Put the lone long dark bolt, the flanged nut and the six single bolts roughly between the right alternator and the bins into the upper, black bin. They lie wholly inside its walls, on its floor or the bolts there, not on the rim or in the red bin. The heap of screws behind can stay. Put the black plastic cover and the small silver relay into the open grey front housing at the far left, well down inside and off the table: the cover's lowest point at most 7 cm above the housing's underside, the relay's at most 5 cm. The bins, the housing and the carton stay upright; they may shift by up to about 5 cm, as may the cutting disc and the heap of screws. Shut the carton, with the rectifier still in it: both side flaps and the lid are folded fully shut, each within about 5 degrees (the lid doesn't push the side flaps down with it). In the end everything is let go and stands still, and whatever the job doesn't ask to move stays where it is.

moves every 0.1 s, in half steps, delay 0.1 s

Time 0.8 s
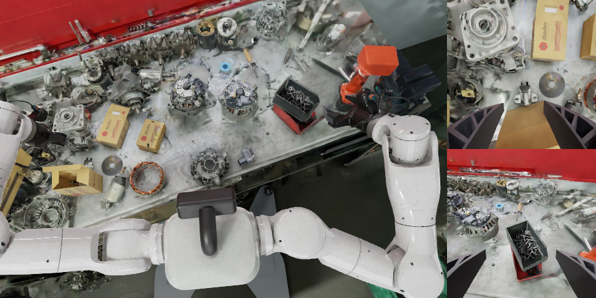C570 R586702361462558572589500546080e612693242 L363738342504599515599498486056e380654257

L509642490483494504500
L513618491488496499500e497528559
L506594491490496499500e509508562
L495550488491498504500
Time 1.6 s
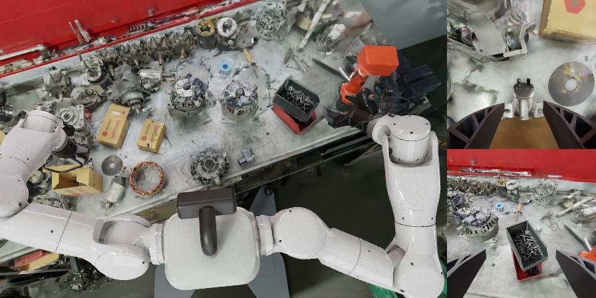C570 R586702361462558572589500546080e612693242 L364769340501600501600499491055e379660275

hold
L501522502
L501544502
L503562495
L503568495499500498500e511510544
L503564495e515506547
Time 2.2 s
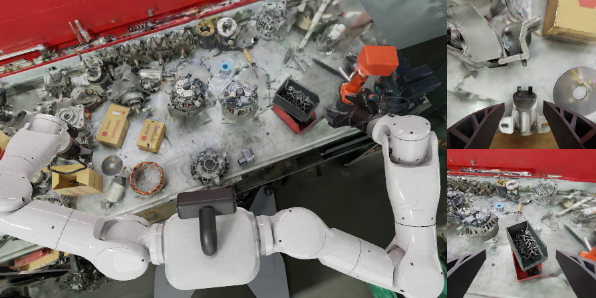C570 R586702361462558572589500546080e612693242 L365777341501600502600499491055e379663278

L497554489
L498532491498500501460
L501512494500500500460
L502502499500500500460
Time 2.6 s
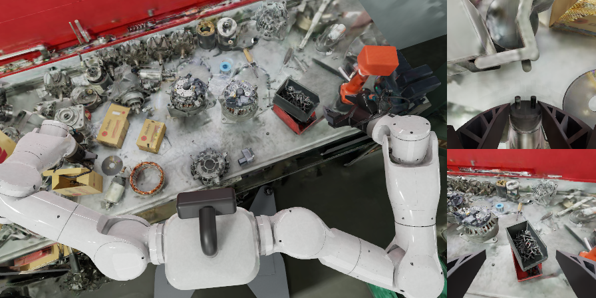C570 R586702361462558572589500546080e612693242 L364785340501600501600499491041e381665284

L502502499500500500471
L502502499500500500471
L502502499500502500471
hold
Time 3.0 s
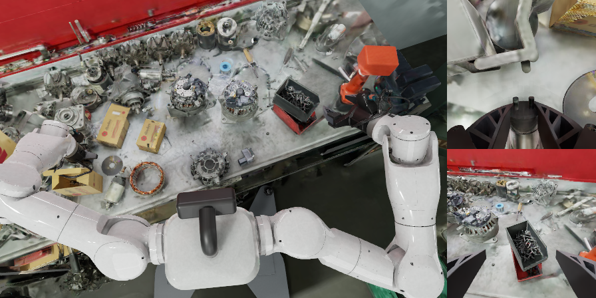C570 R586702361462558572589500546080e612693242 L365785340501600502600500491030e380665284

hold
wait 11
L501476502
L500452508
L495422519
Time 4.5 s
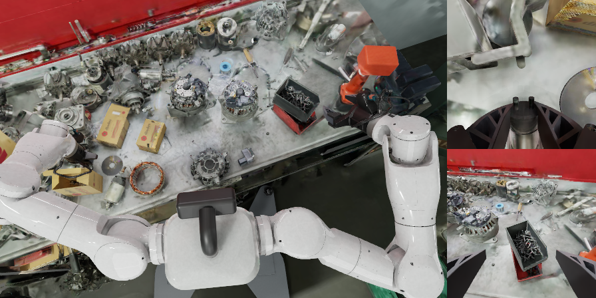C570 R586702361462558572589500546080e612693242 L365784340501600501600499490030e381664283

L495408521e531442502
L496386516502508500490e540424496
L494366509501514504490
L492358508503514505490
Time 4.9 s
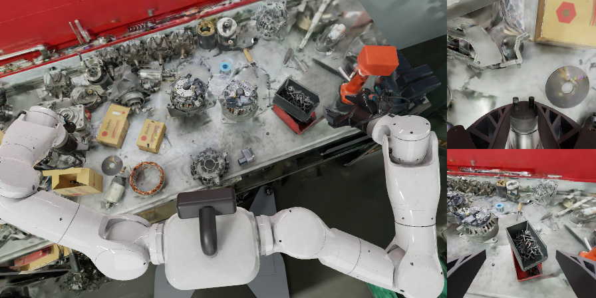C570 R586702361462558572589500546080e612693242 L365764342502600500599498487030e386652282

L496356507503512503490
L491358502503514503490e562426483
L486356498503514505490e567430486
L469370467502520509490
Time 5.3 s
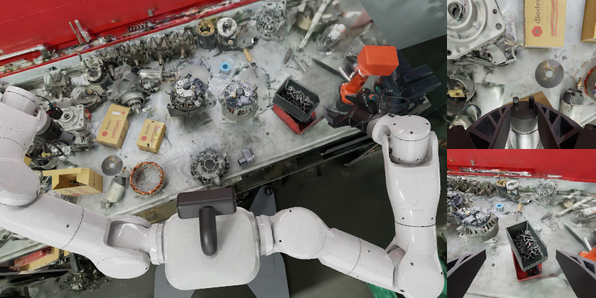C570 R586702361462558572589500546080e612693242 L365737342503600501597498476030e395639276

L462384445504528507490
L450428411502542507490
L443464393502554509490
L444504380499550504490
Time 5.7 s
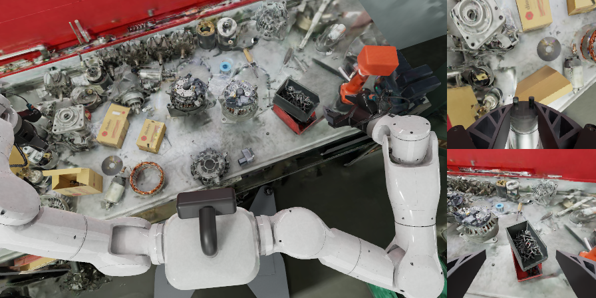C570 R586702361462558572589500546080e612693242 L357719329497600501586503450030e401631265

L445520383501544502490
L448544388501544502490
L450556396501548504490
L464570416501540504490
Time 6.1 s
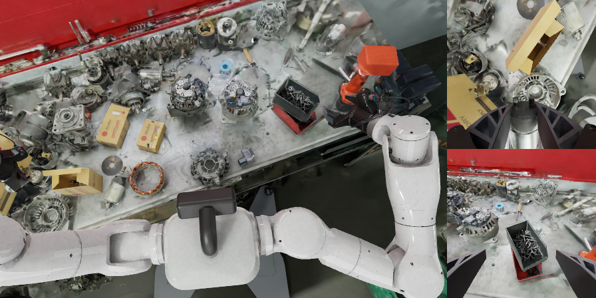C570 R586702361462558572589500546080e612693242 L345725305494600502562505422030e399632249

L471576435501530502490e474530454
L483584454500522500490e469534469
L487590470500516500490
L494594482500514500490
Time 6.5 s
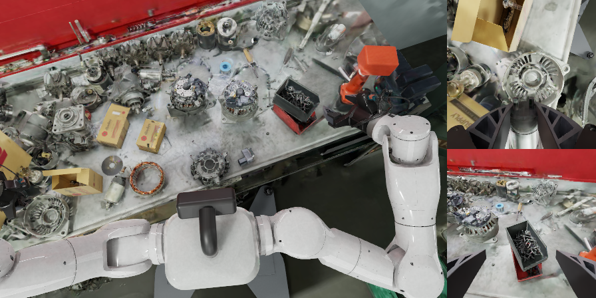C570 R586702361462558572589500546080e612693242 L339741293492600504544507410030e394637242

L499596487500512500490
L504590493498510500490
L503582495498510500490
L503546497498506500490
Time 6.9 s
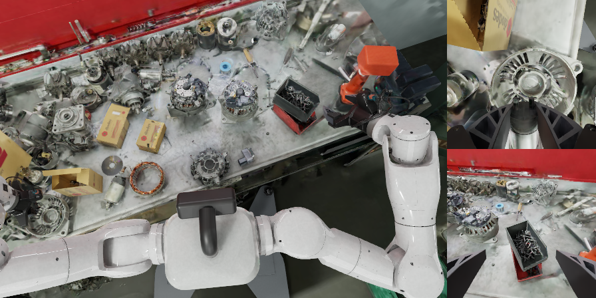C570 R586702361462558572589500546080e612693242 L339759291492600504535507407030e388643243

L501516496
hold
hold
hold
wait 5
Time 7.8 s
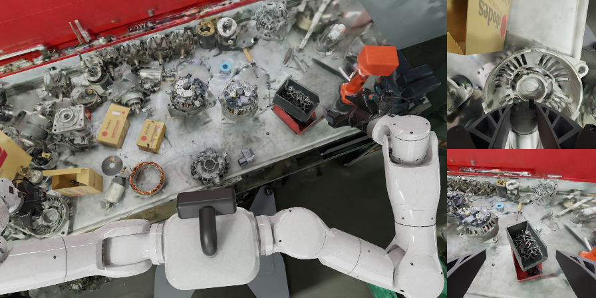C570 R586702361462558572589500546080e612693242 L339763291492600504534506406030e385646244

L500524500
L501548502
L506560501
L504558499
L502550499
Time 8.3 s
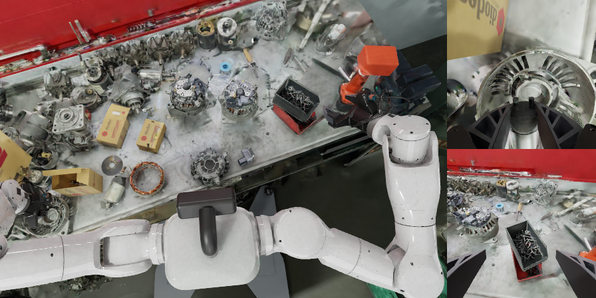C570 R586702361462558572589500546080e612693242 L339771292492600504534506406030e382650246

L502544499
L500526498500500500514
L501510496500500500512
L499500498500500500510
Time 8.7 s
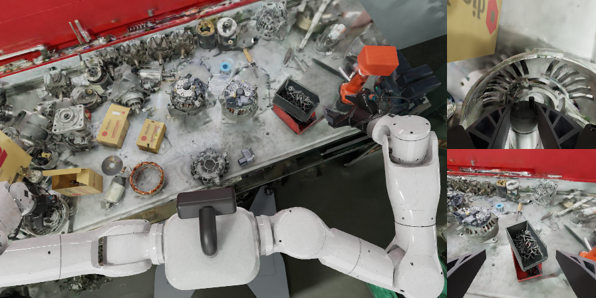C570 R586702361462558572589500546080e612693242 L339778292492600504534506406031e380655247

hold
hold
hold
hold
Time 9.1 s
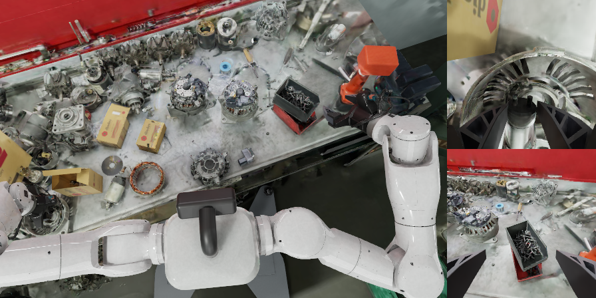C570 R586702361462558572589500546080e612693242 L339778292492600504534506406041e380654247

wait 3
L502474500
L502448500
L497422503
L497412505
L497394505502498500500
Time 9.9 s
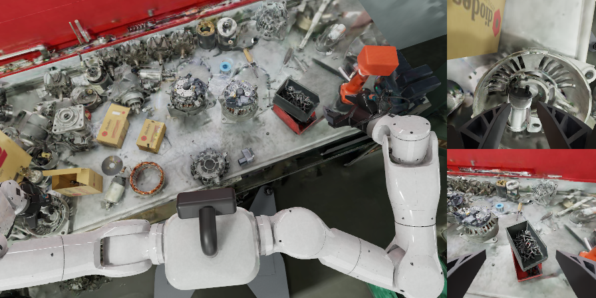C570 R586702361462558572589500546080e612693242 L339768291493600503534505406041e384648245

L499384506503498497500
L525388517503498497500
L551398525502496499500
L592436534e547468471
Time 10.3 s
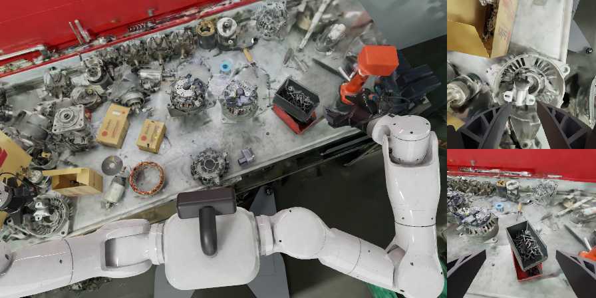C570 R586702361462558572589500546080e612693242 L343746292496600503536504407041e393639241

L614468539502500499500e538478471
L631494544503502495506
L626502540501502496506
L626506540501502496506
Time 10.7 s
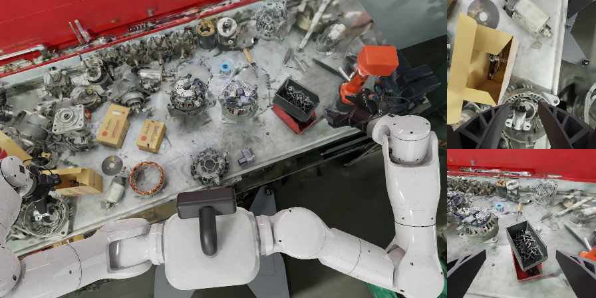C570 R586702361462558572589500546080e612693242 L366741299497600504538505408045e400634237

L626508540
L628510539
L629510537500502498500e481508516
L629510537497502495500e467516531
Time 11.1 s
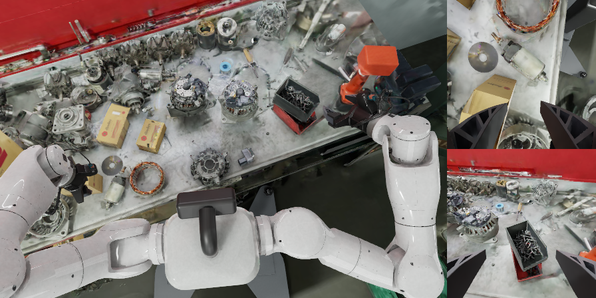C570 R586702361462558572589500546080e612693242 L391742307498600504539505408049e401632240

L632512540498504493500
L631514537491504494507
L630514533487504493507
L629514537497502495506
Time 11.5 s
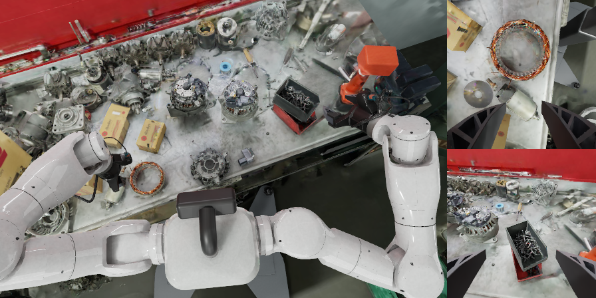C570 R586702361462558572589500546080e612693242 L413744314501600502540501408051e396635248

L627516536508502500500
L628516531506504500500
L629516527502504499500e570470607
L626516532500502498505e606458603
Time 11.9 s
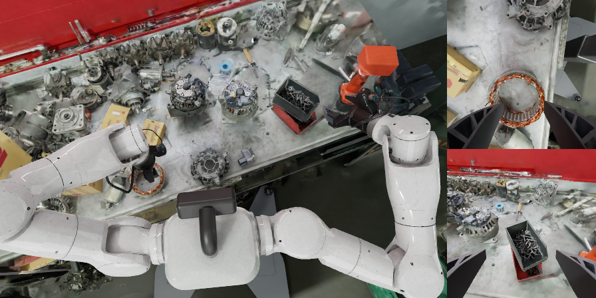C570 R586702361462558572589500546080e612693242 L442746323503600505540503408057e397636271

L618514532498502501505
L619514534498502500505
L625514536e622488570
L625514536e630492558
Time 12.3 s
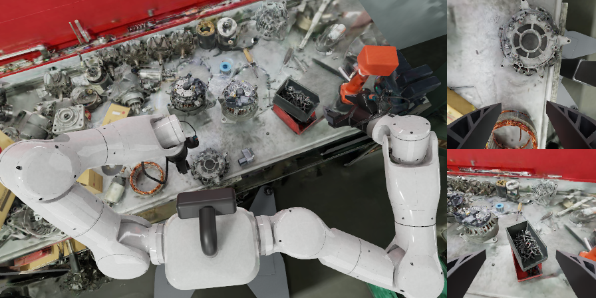C570 R586702361462558572589500546080e612693242 L468748330505600504541502409063e418630289

L623514537502502500500
L625514536502500499505
L627514536503500497505
L627520536506502493505e603524526
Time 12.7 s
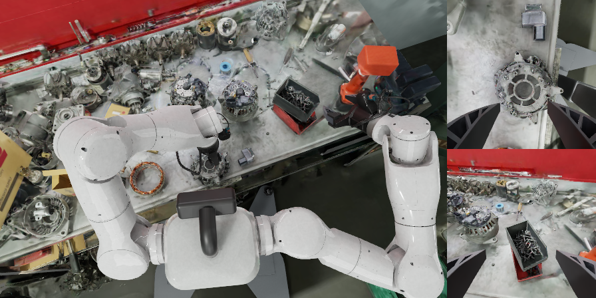C570 R586702361462558572589500546080e612693242 L489750337506600505541502409065e438631298

L625526534509502490500e594530522
L610548528503500497500
L601568526494498500500
L565576512491500502500
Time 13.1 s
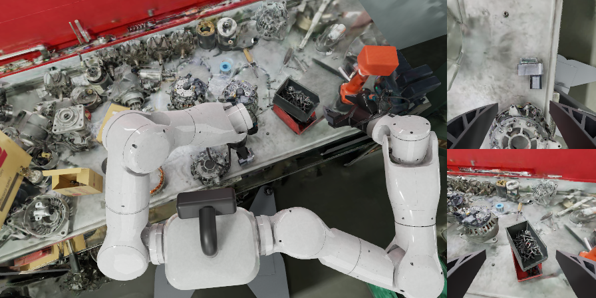C570 R586702361462558572589500546080e612693242 L516757346510599509542504409070e458640305

L531574502492500500500e517568548
L507544498e494542533
L505516495
hold
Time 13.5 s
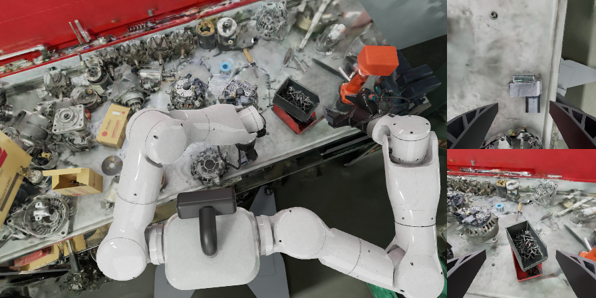C570 R586702361462558572589500546080e612693242 L522768347510599505542500409070e464651313

hold
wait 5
L504522501
L506544500500498500500
L505562497
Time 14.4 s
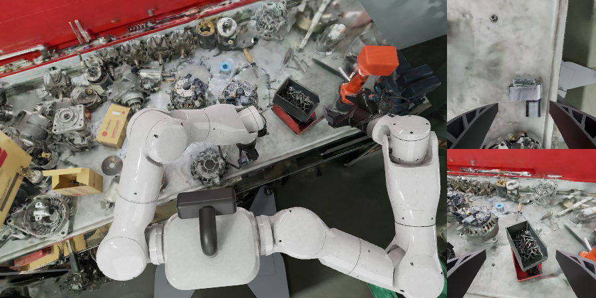C570 R586702361462558572589500546080e612693242 L523770348510599505543500409070e464653314

L507568498e495562534
L504562499e487564536
L508556492
L506532493498498500460
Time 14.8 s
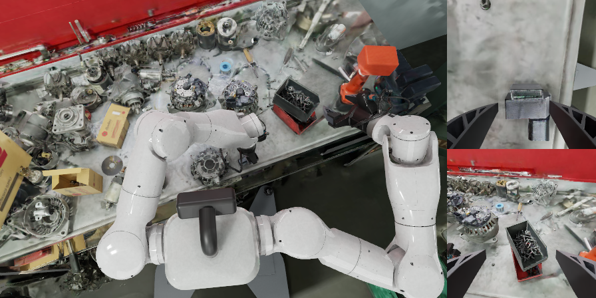C570 R586702361462558572589500546080e612693242 L524782348510599506543501410070e465662319

L501512496500498500460
L500502498500500500460e493506504
L500502498500500500460e493506504
L500502498498500500460
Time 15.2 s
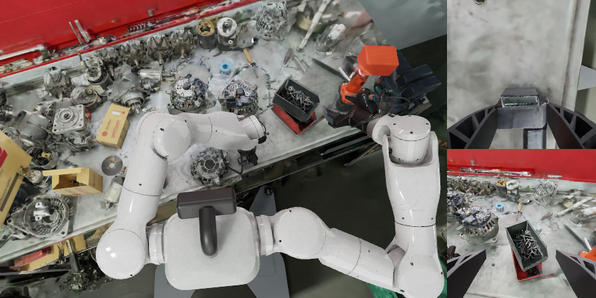C570 R586702361462558572589500546080e612693242 L525785348510599506543501410055e465665320

L500502498498500500460
hold
hold
hold
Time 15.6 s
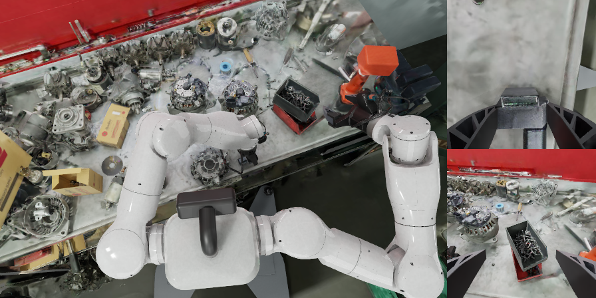C570 R586702361462558572589500546080e612693242 L525785348510599505544500410055e464665320

hold
L497474497502500499490
L493448496
L498410501508502494490
L499390506510504492490e450430479
L493370504505508495490e450424469
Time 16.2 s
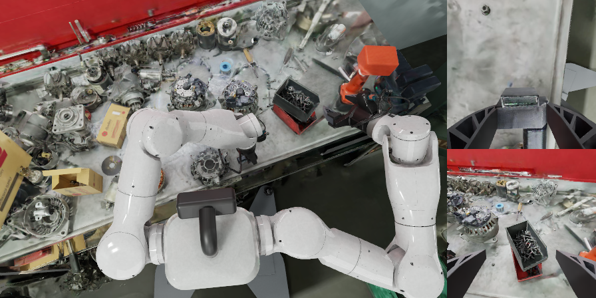C570 R586702361462558572589500546080e612693242 L524774346512599507542502409055e459657318

L487362501500508498490
L451384490502508500490
L415412476501510502490
L386446463494508507490e431430439
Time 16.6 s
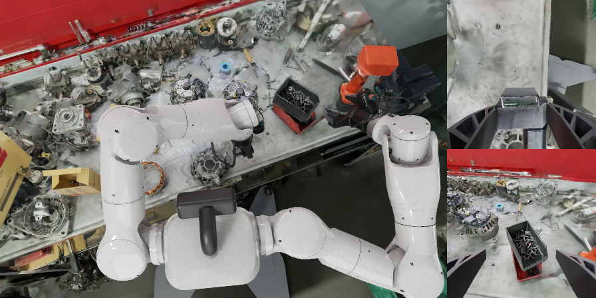C570 R586702361462558572589500546080e612693242 L516751344512599507536502407055e448643311

L382466460490506508490e445436434
L369484463494506509490
L372490461495504505490
L374494453496504501490e424466433
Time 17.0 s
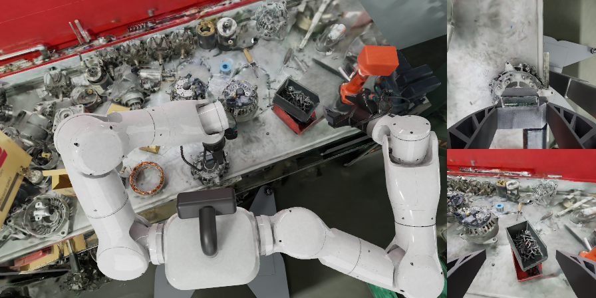C570 R586702361462558572589500546080e612693242 L495746336507600501531498405055e436634301

L376494454498504500490e431466421
L371492457500504502490
L375492458500504500490
L377494454498504500490
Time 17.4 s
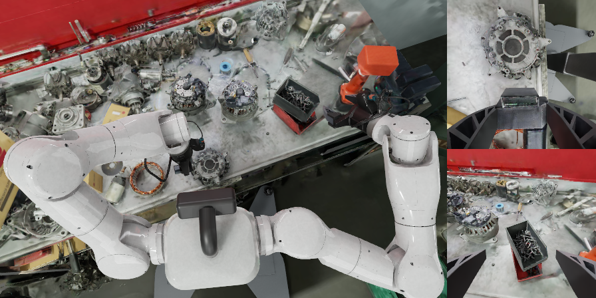C570 R586702361462558572589500546080e612693242 L465746326505600497526496404055e418629286

L379494455498504500490e425504405
L381494455499504498490e437508397
L377494456500502500490
L379494457500502500490
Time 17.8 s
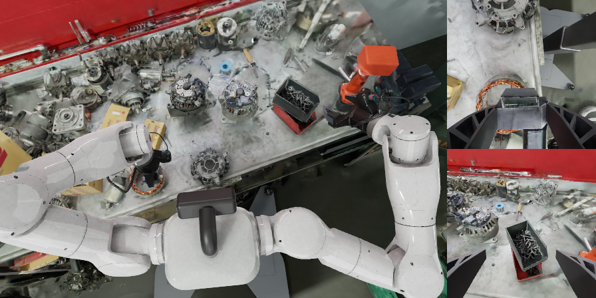C570 R586702361462558572589500546080e612693242 L439746316504600495522494403055e403630268

L381494457500502500490
L378494459500502500490
L376496458500504500490
L374496460e500512428
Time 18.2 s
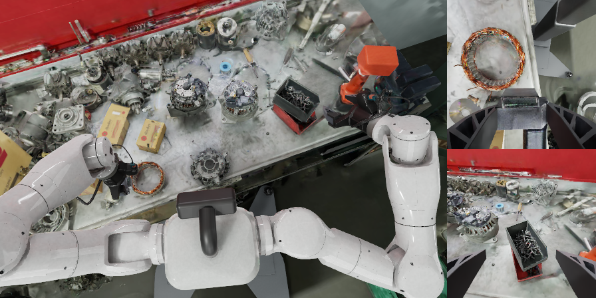C570 R586702361462558572589500546080e612693242 L415746306504600493517492402055e398632250

L373496457500502502490e499514438
L375496458
L375496458500502502490
L371496457499502504490
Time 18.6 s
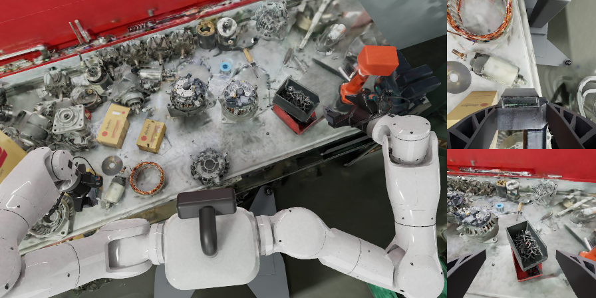C570 R586702361462558572589500546080e612693242 L389746297503600492513491401055e398634239

L371498457500502502490
L373502455498504501490
L374504453498504501490
L377518456498504501490e458542494
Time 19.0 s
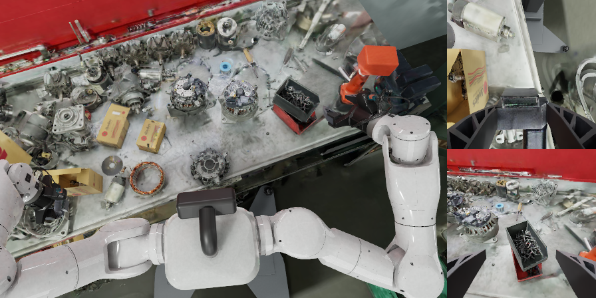C570 R586702361462558572589500546080e612693242 L366746289502600490510490401055e397636237

L379532457498502501490e451550498
L424550474
L458558487
L488538497
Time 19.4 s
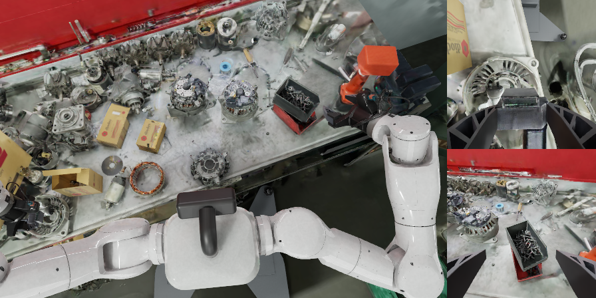C570 R586702361462558572589500546080e612693242 L343753280500599489508489401055e389645237

L498514500
hold
hold
L497524503
L499548506
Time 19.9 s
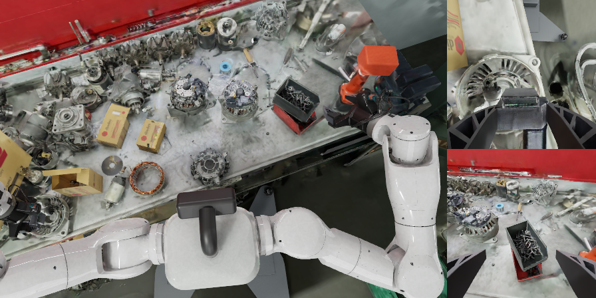C570 R586702361462558572589500546080e612693242 L343756280501599489508489401055e387647238

L503558503
L501556502
L500550500
L502544500
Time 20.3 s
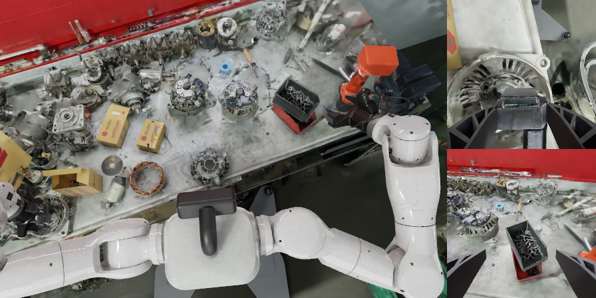C570 R586702361462558572589500546080e612693242 L342767281501599489508489401055e382652240

L502524500500502500514
L500510500500502500512
L500502500500500500510
hold
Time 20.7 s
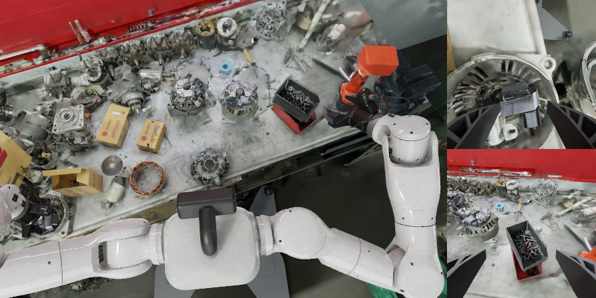C570 R586702361462558572589500546080e612693242 L342771281501599489507489401065e381654241

hold
hold
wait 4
L500474500
L500446500
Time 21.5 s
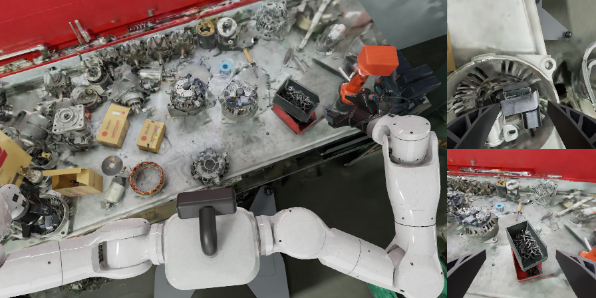C570 R586702361462558572589500546080e612693242 L342771281501599489507489401066e381654241

L500422508
L505414514
L516434527508468500500
L524456537513436499500
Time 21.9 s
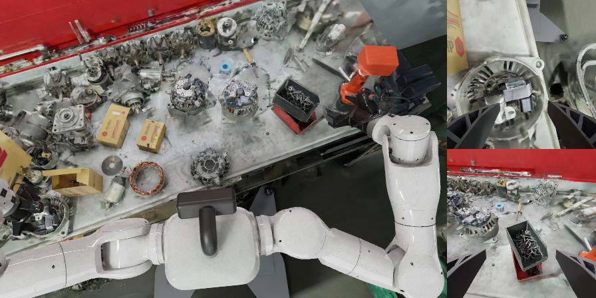C570 R586702361462558572589500546080e612693242 L344757282502599490513490401066e386648238

L533470541513428497500
L538474547516430496500
L539476549516430496500
L539476551516428496500
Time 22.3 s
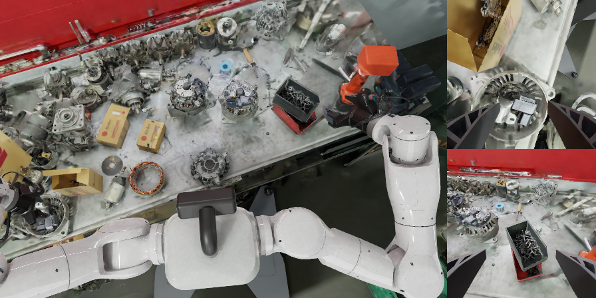C570 R586702361462558572589500546080e612693242 L350751291507600502562497421066e389645236

L541476552516428496505e511504466
L539476551516428496505e510510459
L541474556517430496500
L540474554517430498500
